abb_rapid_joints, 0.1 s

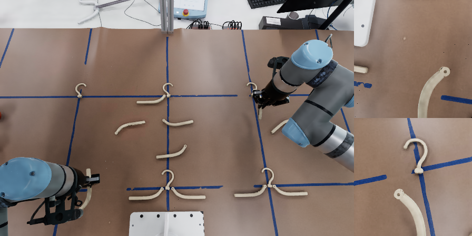R joints 50 -74 103 -86 121 62, 496 -382 112, 0 0 -100, -21 -98 0, 11. L joints -15 -95 -129 -92 -100 92, 225 259 108, 0 0 -100, -14 99 0, 11. Camera 190 -22 798, 36 -3 -93, -3 -100 2
T_ROB_R: MoveAbsJ [49.8,-74.3,103.2,-86.3,121.2,61.9], vmax, fine, tool0;
T_ROB_R: g_MoveTo 10.6;
T_ROB_L: MoveAbsJ [-15.2,-95.1,-128.8,-91.5,-100.1,91.6], vmax, fine, tool0;
T_ROB_L: g_MoveTo 11.5;

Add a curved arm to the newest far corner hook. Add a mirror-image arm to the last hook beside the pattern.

T_ROB_R: MoveAbsJ [49.4,-72.0,99.9,-85.2,121.0,72.6], vmax, fine, tool0;
T_ROB_R: g_MoveTo 0.3;
T_ROB_L: MoveAbsJ [-13.4,-92.8,-128.2,-94.6,-98.8,103.9], vmax, fine, tool0;
T_ROB_L: g_MoveTo 0.5;
